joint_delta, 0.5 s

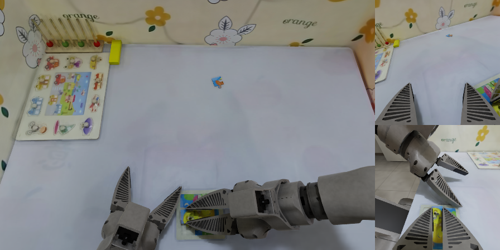R joints -25 -57 -68 -99 29 -8 59, 268 -11 31, -14 75 -65, 98 18 0, 21. L joints 96 7 25 -141 6 63 15, 328 93 28, 81 -6 -59, -19 -97 -17, 119. Base. Camera 227 -5 591, 42 6 -91, 13 -99 0

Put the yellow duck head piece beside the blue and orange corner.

R500476526471541458466497 L497499501502501511500501 B500500500
